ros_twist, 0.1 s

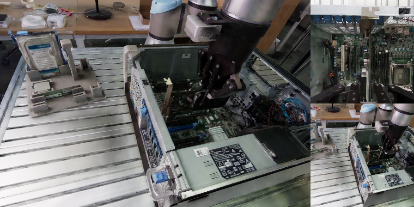R 467 -62 173, 0 -3 -100, -100 1 0, 16. Camera 685 -276 415, -64 28 -72, 28 95 13

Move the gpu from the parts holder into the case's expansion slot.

twist: {linear: {x: -0.003, y: 0.000, z: -0.019}, angular: {x: 0.00, y: 0.00, z: 0.00}}
gripper: {position: 0.001}
